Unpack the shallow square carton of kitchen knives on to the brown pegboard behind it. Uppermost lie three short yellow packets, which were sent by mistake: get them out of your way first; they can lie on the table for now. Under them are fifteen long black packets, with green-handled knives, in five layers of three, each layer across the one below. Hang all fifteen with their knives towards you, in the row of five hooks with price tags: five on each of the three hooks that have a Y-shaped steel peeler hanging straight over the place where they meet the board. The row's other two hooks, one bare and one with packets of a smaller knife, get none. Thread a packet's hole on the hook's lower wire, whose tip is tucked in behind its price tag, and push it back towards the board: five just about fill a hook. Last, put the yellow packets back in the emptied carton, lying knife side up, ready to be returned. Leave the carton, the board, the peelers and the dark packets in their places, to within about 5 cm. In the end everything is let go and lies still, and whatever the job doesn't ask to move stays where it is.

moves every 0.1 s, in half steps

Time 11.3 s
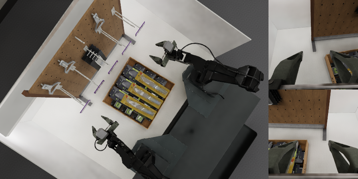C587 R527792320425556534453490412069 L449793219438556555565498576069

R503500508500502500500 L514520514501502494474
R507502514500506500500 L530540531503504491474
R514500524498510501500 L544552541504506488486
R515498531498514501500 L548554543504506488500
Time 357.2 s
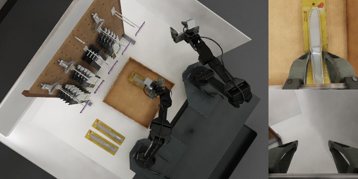C587 R561792356458556572411491456069 L527851271464591520553502585028

L498520504
L497516502
L498508504
L496506505
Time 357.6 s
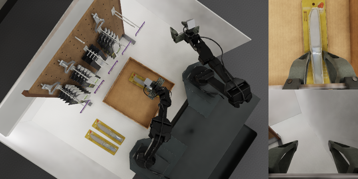C587 R561792356458556572411491456069 L527854271464591520553502585028

L497508502
L498510504
L496510505
L496504505
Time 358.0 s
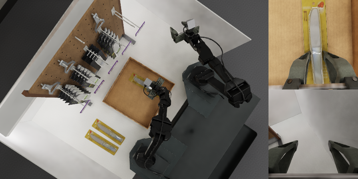C587 R561792356458556572411491456069 L526856272464591520553502585028

L498500504
hold
hold
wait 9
L497500499501500502516
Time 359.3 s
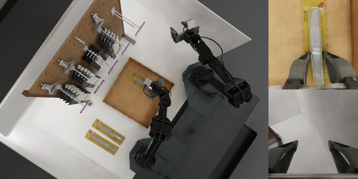C587 R561792356458556572411491456069 L527856272464591521553501585029

L497500499501500502516
L499500498498500501512
hold
hold
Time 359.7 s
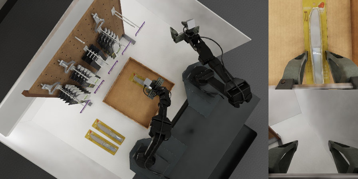C587 R561792356458556572411491456069 L526857272464591521553502585042

hold
hold
L500476500
L500454500
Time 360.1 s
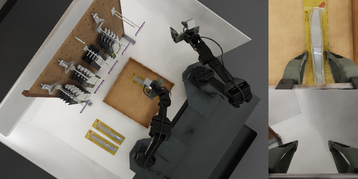C587 R561792356458556572411491456069 L526856271463591519553503585042

L492426498
L486408497
L465426480503500498500
L446448466501500497500
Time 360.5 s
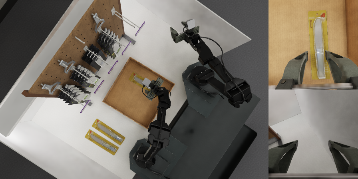C587 R561792356458556572411491456069 L522845269464591519553504584042

L436464458
L435468452499500496500
L440472449
L441476448501500494500
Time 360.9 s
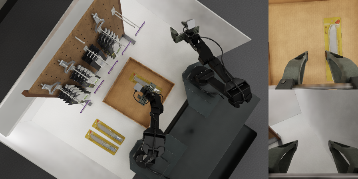C587 R561792356458556572411491456069 L511841260465592517553504584042

L464482467
L464486464
L459486453502504496500
L446484444
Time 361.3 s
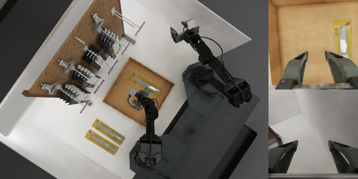C587 R561792356458556572411491456069 L503839253468593517554504584042

L460488462
L466492460
L462492450503504498500
L453490440504504495500
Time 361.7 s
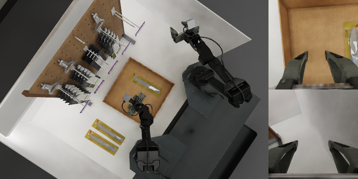C587 R561792356458556572411491456069 L495837245469593518555502583042

L465492458
L469496456
L466500446504502499500
L454498434
